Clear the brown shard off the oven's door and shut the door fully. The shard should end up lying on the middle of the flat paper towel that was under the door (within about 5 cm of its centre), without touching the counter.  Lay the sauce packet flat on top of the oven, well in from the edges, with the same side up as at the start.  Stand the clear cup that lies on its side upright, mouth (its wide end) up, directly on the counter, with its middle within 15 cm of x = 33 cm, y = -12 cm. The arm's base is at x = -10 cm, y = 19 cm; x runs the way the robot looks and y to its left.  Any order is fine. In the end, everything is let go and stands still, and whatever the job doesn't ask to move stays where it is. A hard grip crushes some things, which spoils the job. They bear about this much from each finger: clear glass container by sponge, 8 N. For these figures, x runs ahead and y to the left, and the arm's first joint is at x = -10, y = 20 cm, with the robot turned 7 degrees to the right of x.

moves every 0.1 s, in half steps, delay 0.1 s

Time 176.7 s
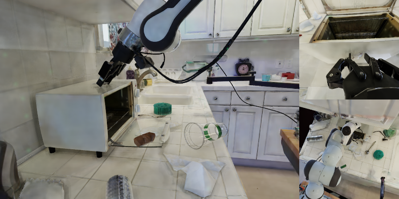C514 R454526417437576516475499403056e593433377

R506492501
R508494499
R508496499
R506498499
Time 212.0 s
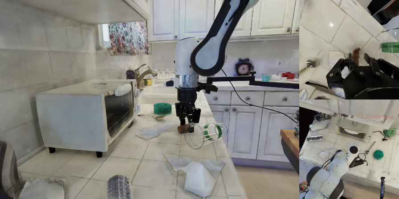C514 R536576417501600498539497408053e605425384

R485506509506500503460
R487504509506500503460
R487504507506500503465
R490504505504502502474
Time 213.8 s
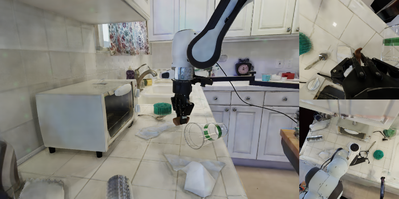C514 R531569421499600501538502408025e608423382

R515478487
R513480493
R510486495
R509496495
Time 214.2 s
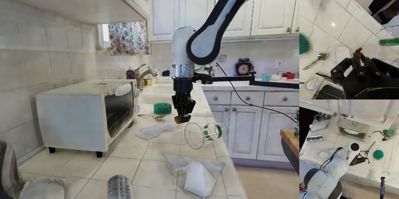C514 R532566420500600499539499408025e609422381

R504502496
R500504498
R498504502
R496504502
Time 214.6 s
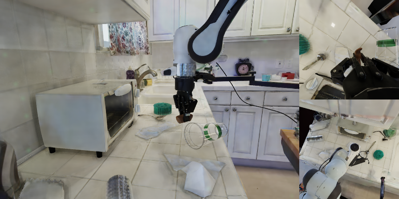C514 R534565419501600499539499408025e610421381

R496502504
R496502504
R496502504
R496502502
R496502502
R496502502
R496502502
R496502502
R496502502
R496502502
R496502502
R496504502
R496504502
R498504502
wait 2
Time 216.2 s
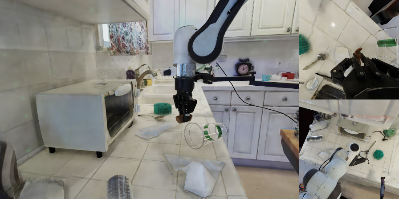C514 R533566419500600499539499408025e610422381

hold
hold
hold
hold
hold
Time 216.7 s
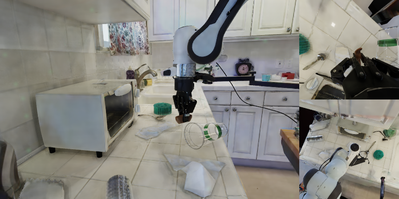C514 R533566420500600499539499408025e609422381

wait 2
R471496507502506500490
R443492513502512500490
R426492517500516498490
R414494518500518496490
R412498518498520496490
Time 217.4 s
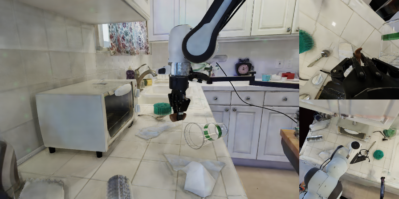C514 R524564422498600500534501406025e607424382

R416500519499518494490
R430512516499516494490
R443522513499514494490
R457526510501512494490
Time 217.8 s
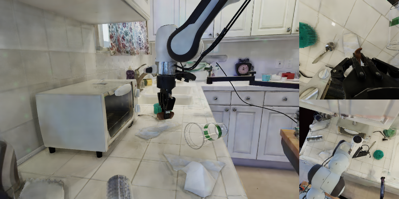C514 R513564425498600500528501404025e601429384

R473522506501508494490
R486522503501506494490
R494520501501504494490
R498518502501504494490
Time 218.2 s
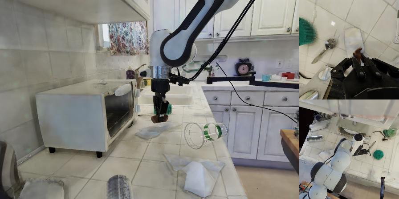C514 R509568426498600499525500403025e597433386

R498518502501504494490
R498518500503504494490
R496518500503504494490
R496516500
